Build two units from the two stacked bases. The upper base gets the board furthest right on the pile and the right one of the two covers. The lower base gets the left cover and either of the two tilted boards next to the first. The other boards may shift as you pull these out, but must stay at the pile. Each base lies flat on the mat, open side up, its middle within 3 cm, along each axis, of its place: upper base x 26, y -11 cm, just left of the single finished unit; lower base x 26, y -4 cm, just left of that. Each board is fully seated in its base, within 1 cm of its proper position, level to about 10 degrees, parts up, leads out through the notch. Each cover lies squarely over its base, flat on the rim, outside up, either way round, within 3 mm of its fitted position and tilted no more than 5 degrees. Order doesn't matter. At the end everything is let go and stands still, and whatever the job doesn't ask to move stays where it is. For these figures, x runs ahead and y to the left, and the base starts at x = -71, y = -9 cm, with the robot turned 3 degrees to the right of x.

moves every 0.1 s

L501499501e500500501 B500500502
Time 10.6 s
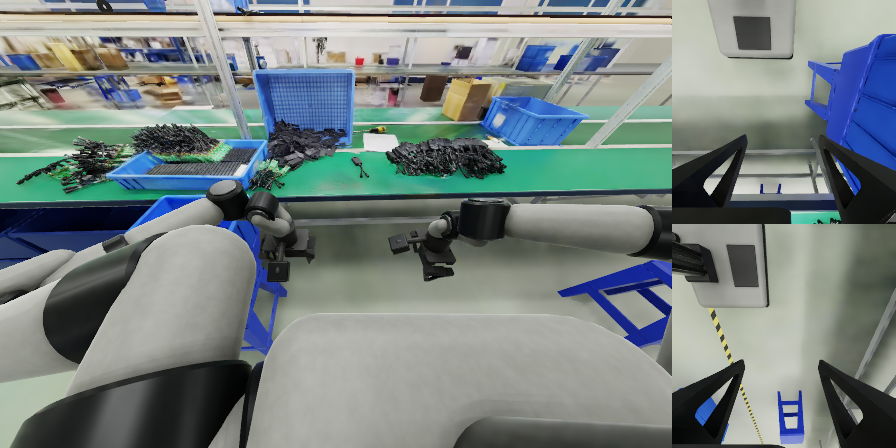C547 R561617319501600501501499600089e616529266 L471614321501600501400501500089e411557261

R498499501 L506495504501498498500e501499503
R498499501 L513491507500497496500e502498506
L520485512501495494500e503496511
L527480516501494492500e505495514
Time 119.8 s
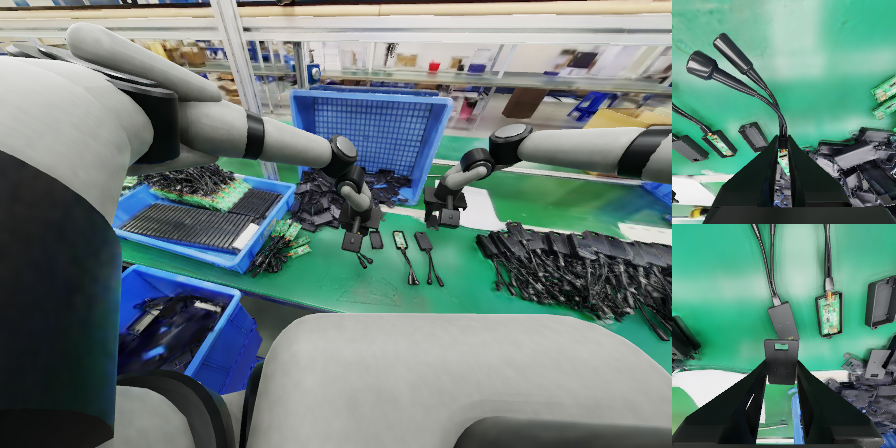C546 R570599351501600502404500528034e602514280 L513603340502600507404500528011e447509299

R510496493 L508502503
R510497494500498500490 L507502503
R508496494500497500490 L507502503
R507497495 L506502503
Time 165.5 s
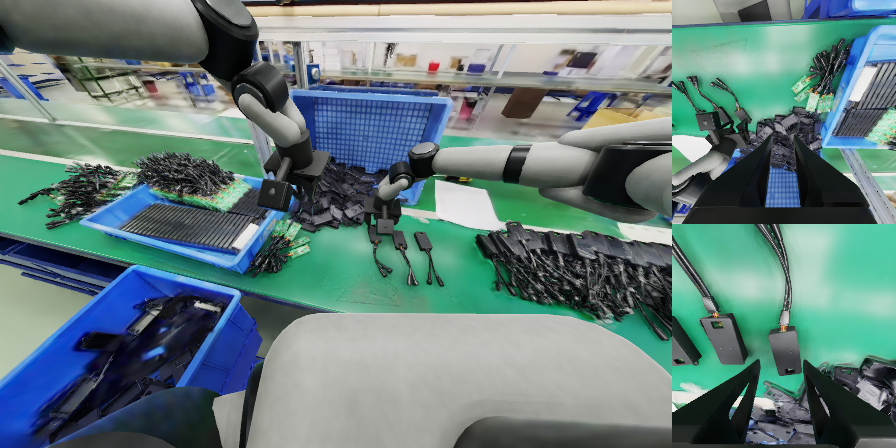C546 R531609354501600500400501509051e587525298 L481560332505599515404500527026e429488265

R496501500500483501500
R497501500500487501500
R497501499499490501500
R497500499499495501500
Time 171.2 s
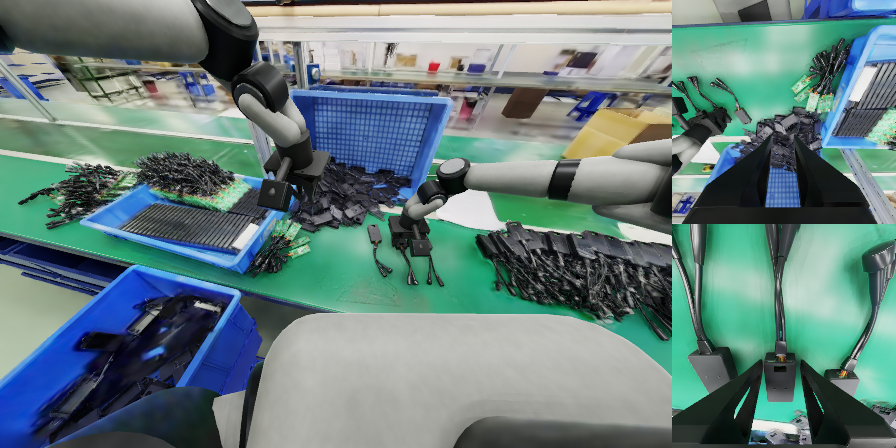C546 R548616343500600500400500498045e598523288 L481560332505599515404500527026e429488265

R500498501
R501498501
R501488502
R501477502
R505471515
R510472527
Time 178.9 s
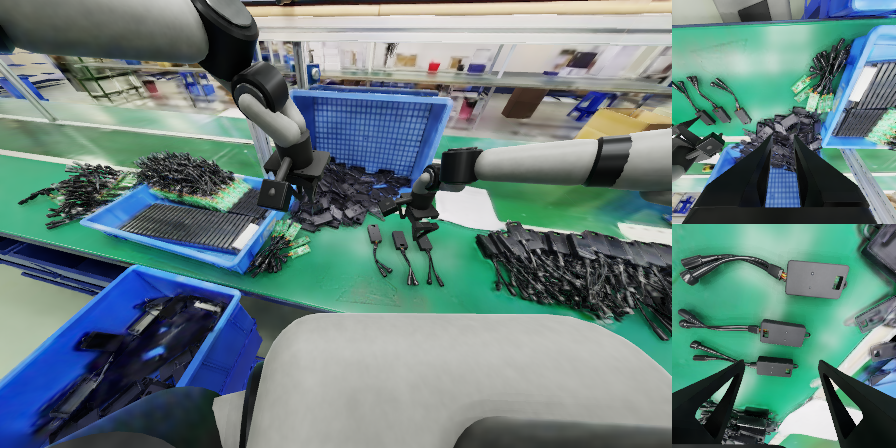C546 R552602348500600500485500599089e599513283 L481560332505599515404500527026e429488265

hold
hold
hold
hold
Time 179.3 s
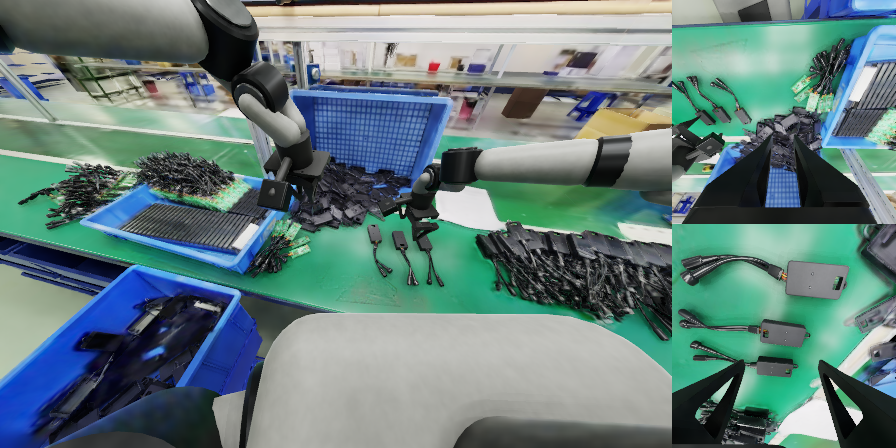C546 R552602348500600500485500599089e599513283 L481560332505599515404500527026e429488265

hold
hold
hold
hold
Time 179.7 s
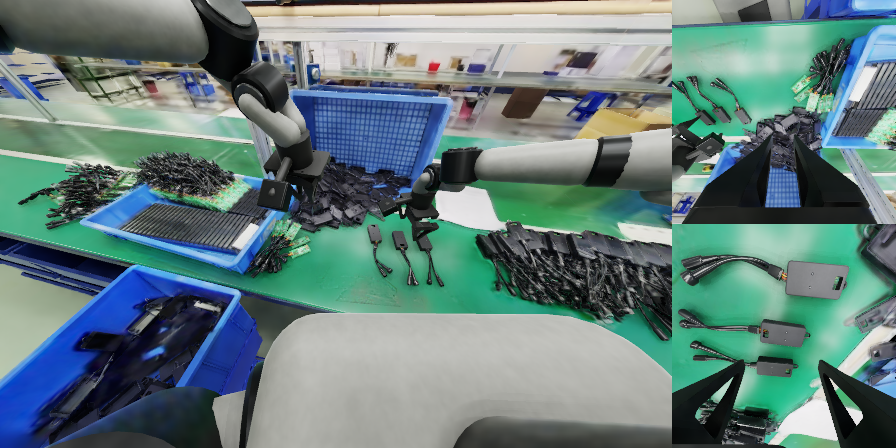C546 R552602348500600500485500599089e599513283 L481560332505599515404500527026e429488265

done
